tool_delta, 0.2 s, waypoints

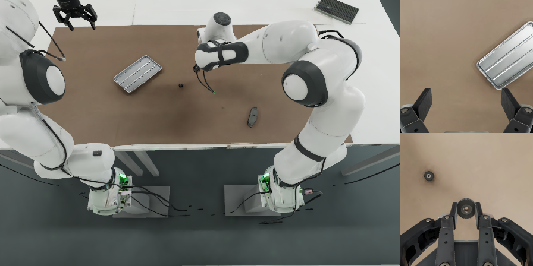R -11 870 760, -27 95 15, 47 -1 88, 30. L -497 665 794, -3 100 -1, 99 3 11, 87. Camera 957, 0 91 42, 100 0 0

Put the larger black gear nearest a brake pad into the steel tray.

R554489520498504504470
